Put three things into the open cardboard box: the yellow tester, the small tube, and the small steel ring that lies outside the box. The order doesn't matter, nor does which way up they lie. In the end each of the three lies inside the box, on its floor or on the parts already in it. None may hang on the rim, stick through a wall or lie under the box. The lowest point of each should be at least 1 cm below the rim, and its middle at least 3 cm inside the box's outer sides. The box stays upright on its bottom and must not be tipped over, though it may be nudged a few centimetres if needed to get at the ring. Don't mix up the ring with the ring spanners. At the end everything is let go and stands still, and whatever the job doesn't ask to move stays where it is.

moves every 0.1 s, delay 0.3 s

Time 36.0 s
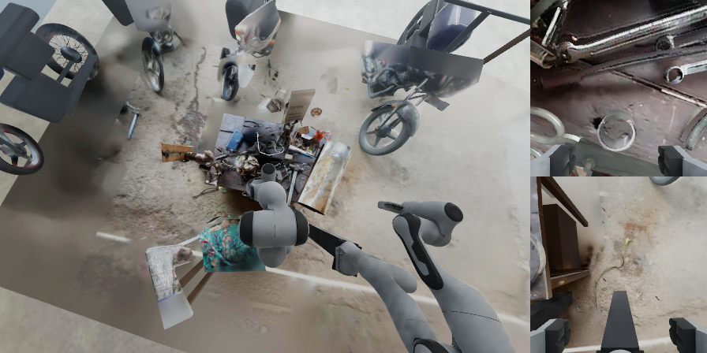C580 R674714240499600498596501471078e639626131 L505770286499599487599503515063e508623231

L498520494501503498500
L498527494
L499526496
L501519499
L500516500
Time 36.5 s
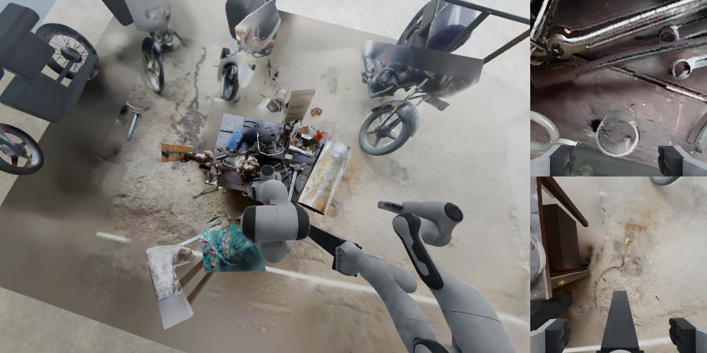C580 R674714240499600498596501471078e639626131 L505777284501599488599501513063e510626237

L500511499
L500508500
L500504500500500499495
L500502501500500499495
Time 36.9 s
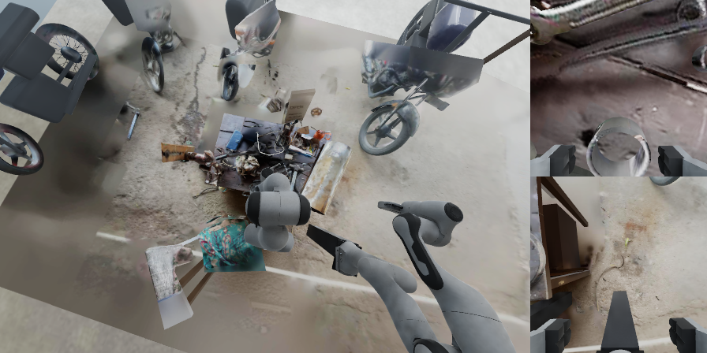C580 R674714240499600498596501471078e639626131 L505783283501599488599501513063e512630246

L499500500500500499491
L500500500500500500491
L500500500500500500495
L500500500500500500491
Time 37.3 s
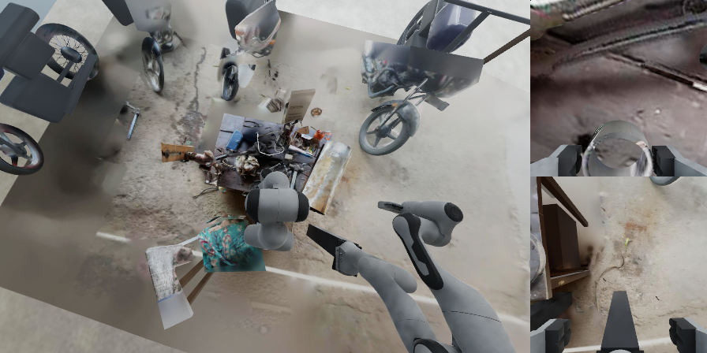C580 R674714240499600498596501471078e639626131 L505784283502599488599500513054e511631248

L500500500500500500495
L500500500500500500495
L501491502500500500495
L502482505500500501506
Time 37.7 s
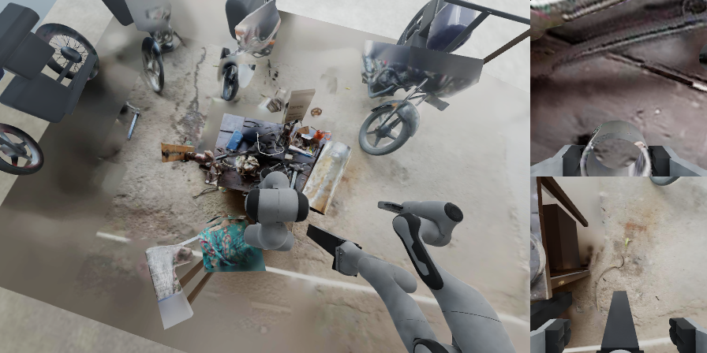C580 R674714240499600498596501471078e639626131 L505784283502599488599500513047e511631247

L507472510500499501500
L509471513500499502500
L508479512
L505487510500499501500
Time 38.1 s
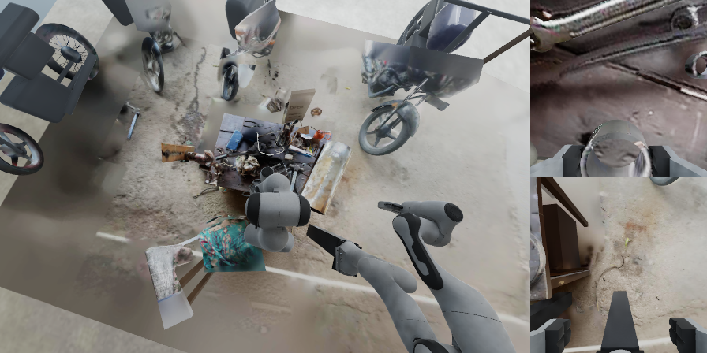C580 R674714240499600498596501471078e639626131 L506778286501599489599501514047e511628242

L502495504
hold
hold
hold
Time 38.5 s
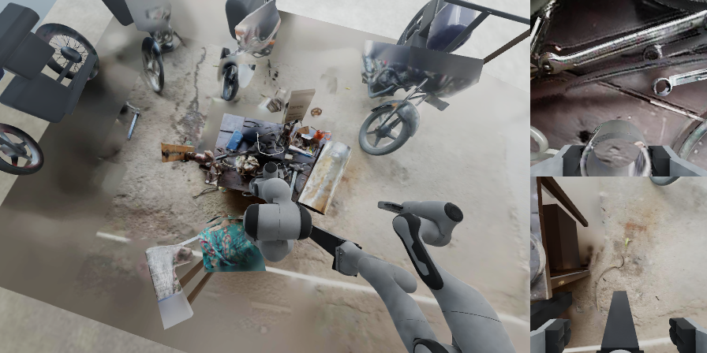C580 R674714240499600498596501471078e639626131 L509772290500599489599502515047e511625235

hold
L507491510501499501500
L514482522
L519480530501498501500
L517486529501498500500
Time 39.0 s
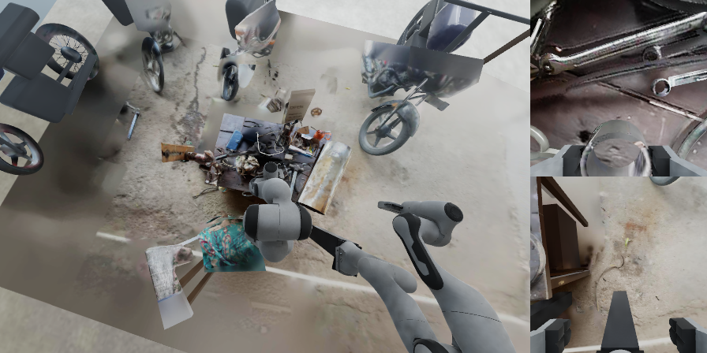C580 R674714240499600498596501471078e639626131 L509772290500599489599502515047e511625234

L516491527501498500500
L511496517
L513496519500499499500
L517497523501499498500
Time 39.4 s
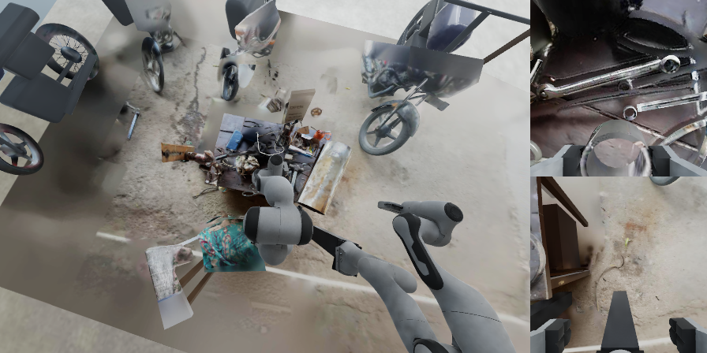C580 R674714240499600498596501471078e639626131 L517764303499600492598502518047e511624233

L523496531502499498500
L515499520
L514499517500498499500
L518498520501498498500
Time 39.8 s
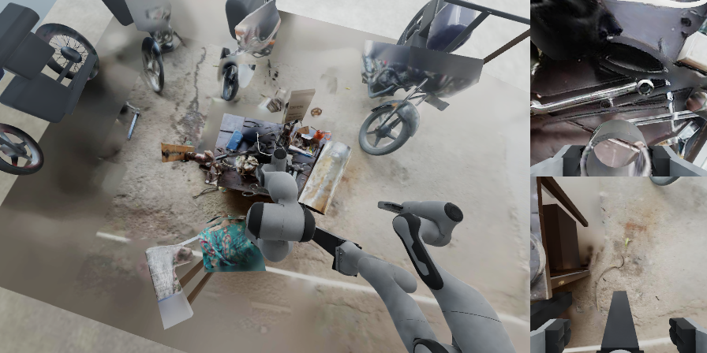C580 R674714240499600498596501471078e639626131 L524761312501600494598500520047e514625236

L526497529501498498500
L527499527501498499500
L526499525
L518499515500499500500
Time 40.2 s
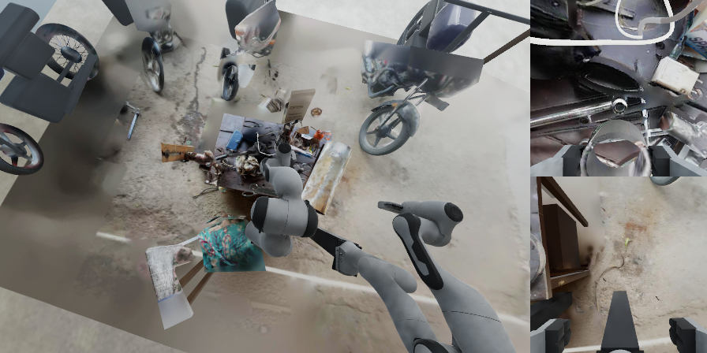C580 R674714240499600498596501471078e639626131 L532760321503600496597498522047e517628240

L516500513500498500500
L518500515
L526499520
L528500520500499500500
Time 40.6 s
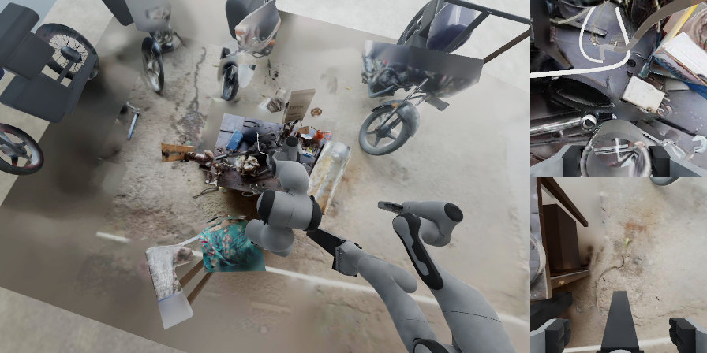C580 R674714240499600498596501471078e639626131 L540759328503600497597498524047e522631244

L527500519
L529500518
L519501511
L516502510500499500500
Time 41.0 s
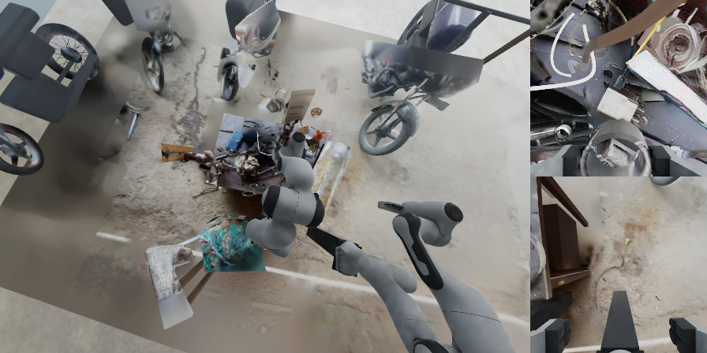C580 R674714240499600498596501471078e639626131 L550758335503600498597497525047e525634247

L515502510
L523501514
L524503513
L524503515500502500500
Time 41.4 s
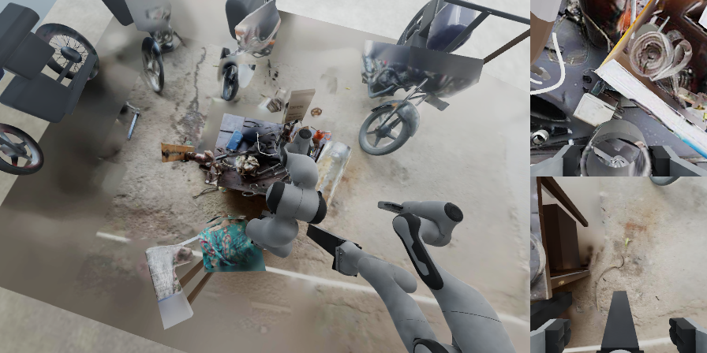C580 R674714240499600498596501471078e639626131 L559758340504600498596497526047e529637251

L527502517
L529503518500503500500
L526504518500504500500
L519505517500505500500
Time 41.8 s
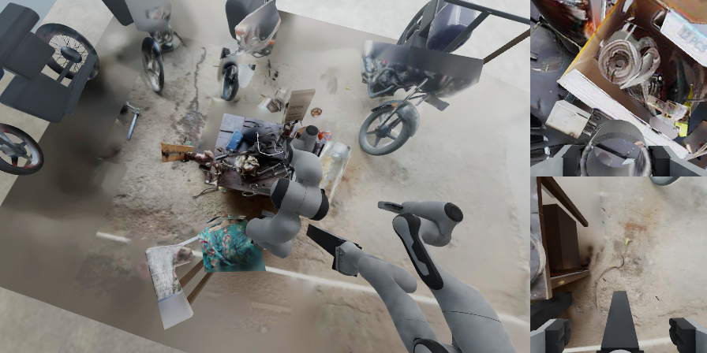C580 R674714240499600498596501471078e639626131 L570758346504600499597497524047e534642254

L515504517500506500500
L511504516501506500500
L508504515501507499500
L504506513501507499500
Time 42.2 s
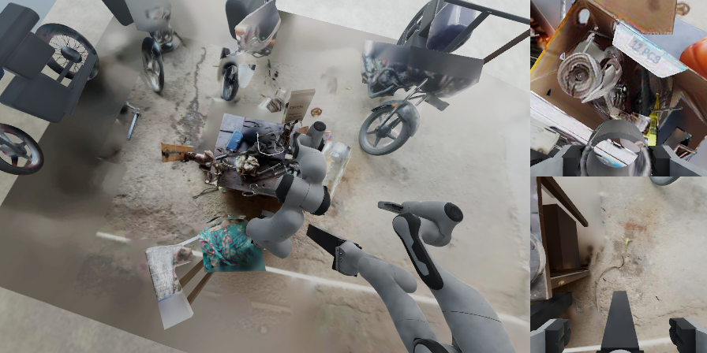C580 R674714240499600498596501471078e639626131 L578759352503600499598497518047e537647258

L503507512500506499500
L501509512501507499500
L500511513501508498500
L497514512501506498500
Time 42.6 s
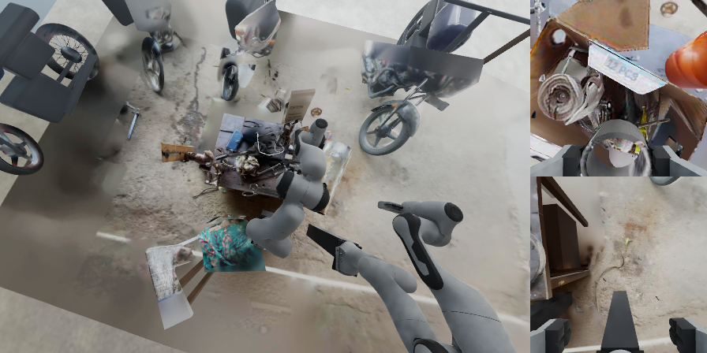C580 R674714240499600498596501471078e639626131 L581761357504600501600496508047e538651262

L497515509501504498500
L499512506501503498500
L499509503500502498500
L498508503
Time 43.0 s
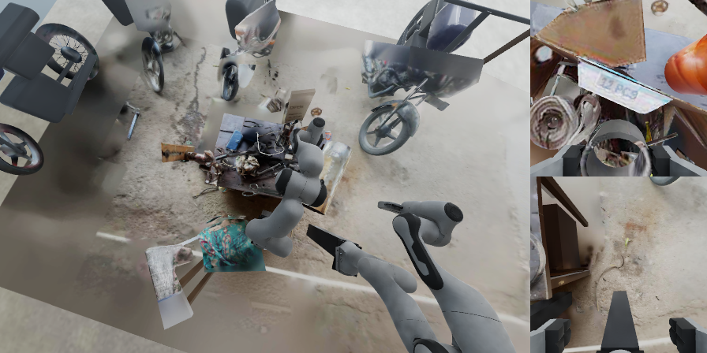C580 R674714240499600498596501471078e639626131 L580766363505600502600495498047e538656266

L499509503500501498500
L500509502
L500506501
L499506501
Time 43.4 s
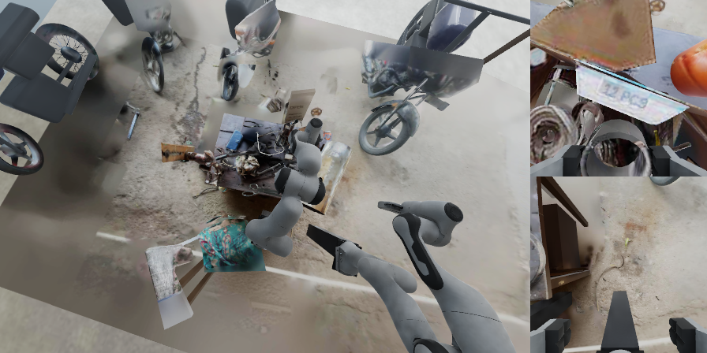C580 R674714240499600498596501471078e639626131 L579769364507600502600493496047e537658268

L500507501500501498500
L500506501500501498514
L500503501500500499511
L501501500500500499508
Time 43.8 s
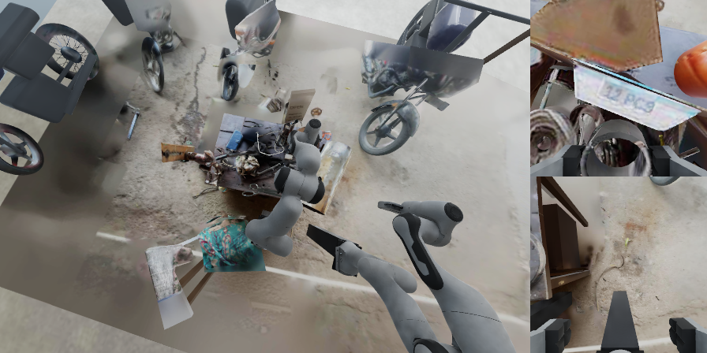C580 R674714240499600498596501471078e639626131 L578771364507600502600493495047e537659268

hold
hold
hold
hold
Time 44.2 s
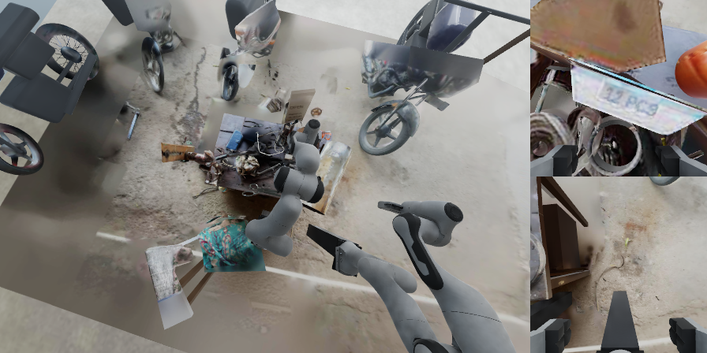C580 R674714240499600498596501471078e639626131 L578772364508600502600492495059e537659269

hold
hold
hold
hold
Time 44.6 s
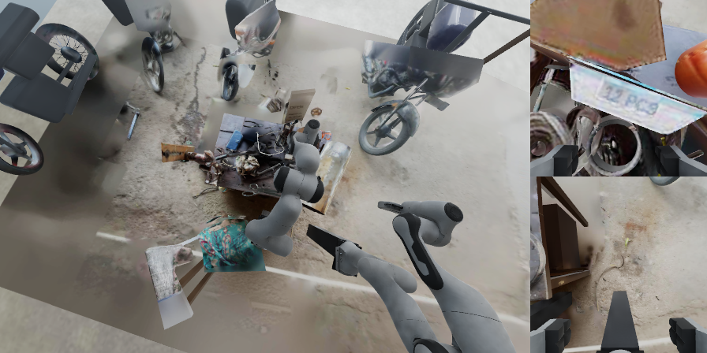C580 R674714240499600498596501471078e639626131 L578772364509600502599491495059e537659269

hold
L502492499500499501500
L505484498499499502500
L507479494499497503500
L506480493499495503500
L503486489499494503500
L501489487498493503500
L499490487498493502500
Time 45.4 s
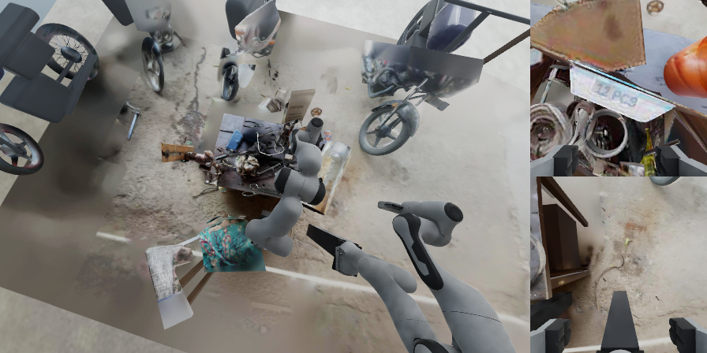C580 R674714240499600498596501471078e639626131 L581766363507600502600493498059e537657267

L498492488499494502500
L494495487499494501500
L494496486499493501500
L490496485499493501500
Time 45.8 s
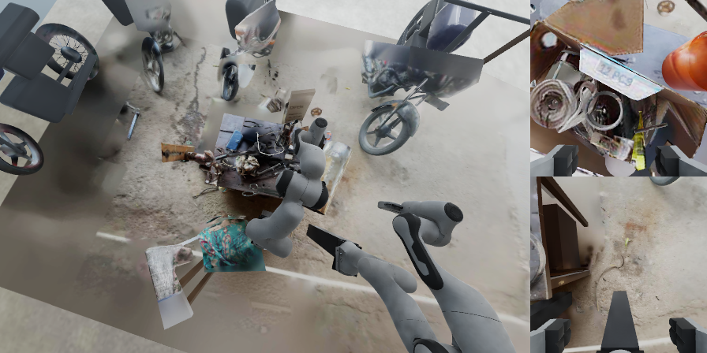C580 R674714240499600498596501471078e639626131 L582761358505600500600495508059e538652263

L487496484499494501500
L485496485500495500500
L486497488500496500500
L489498491
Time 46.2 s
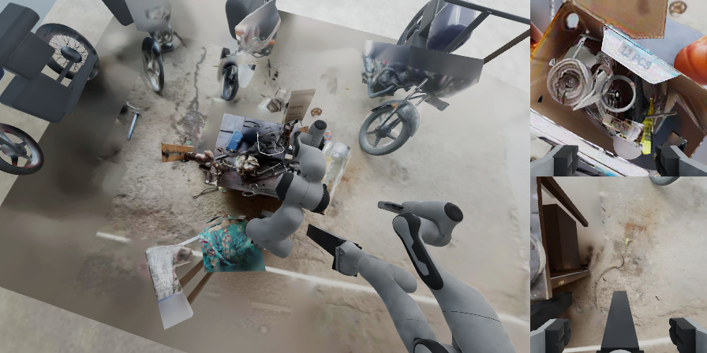C580 R674714240499600498596501471078e639626131 L579760353504600498598497518059e537648260

L492499493500498501500
L494498495
L494498495
L494498496
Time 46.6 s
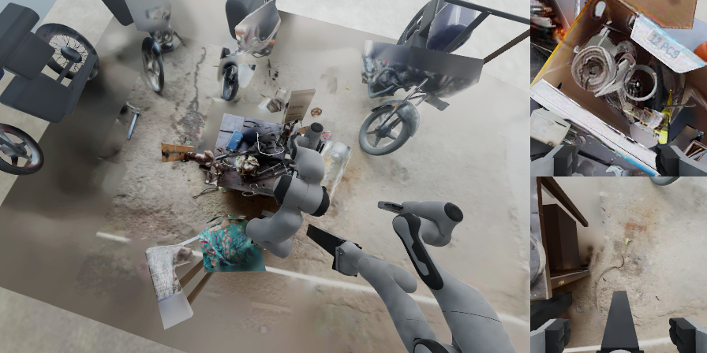C580 R674714240499600498596501471078e639626131 L573759348504600498597497523059e535644257

L493499496
L492499495500499500500
L494498496
L496498498
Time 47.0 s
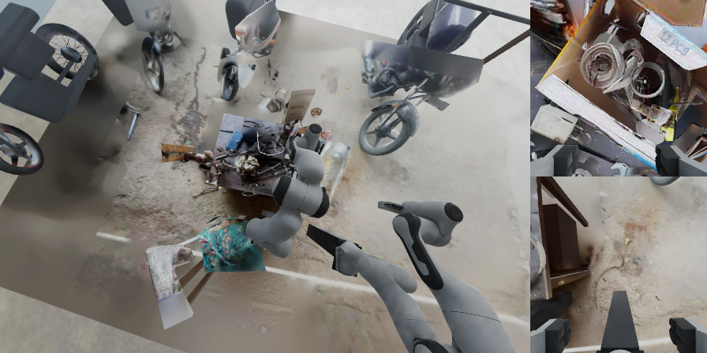C580 R674714240499600498596501471078e639626131 L571759347503600498597497524059e534643256

hold
hold
hold
hold
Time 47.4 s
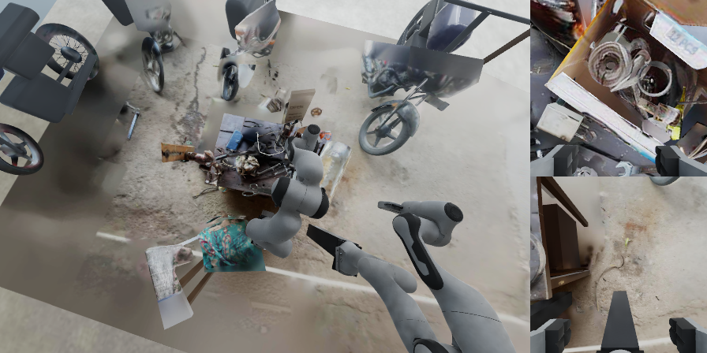C580 R674714240499600498596501471078e639626131 L570759346504600498597497524059e533642255

hold
hold
hold
hold
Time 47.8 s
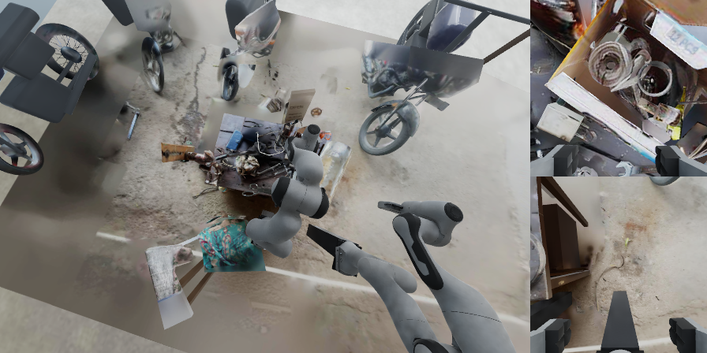C580 R674714240499600498596501471078e639626131 L569759346504600498597497524059e533642255

hold
hold
hold
hold
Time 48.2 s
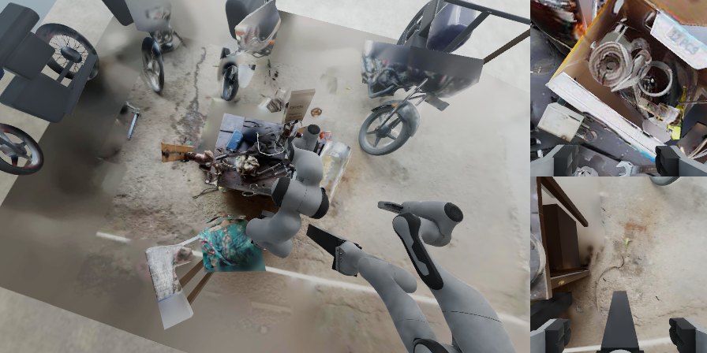C580 R674714240499600498596501471078e639626131 L569759346504600498597497524059e533642255

hold
hold
hold
hold
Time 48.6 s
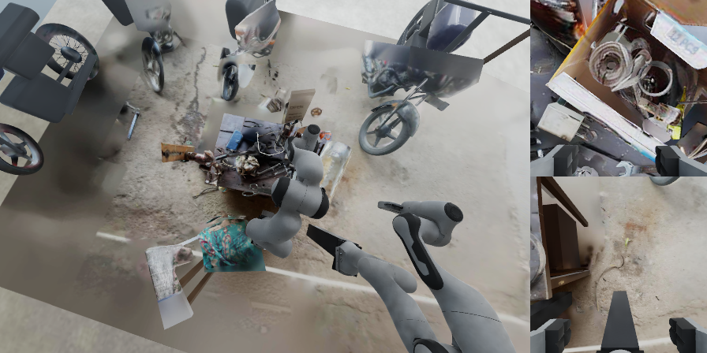C580 R674714240499600498596501471078e639626131 L569759346503600498597497524059e533642255

done
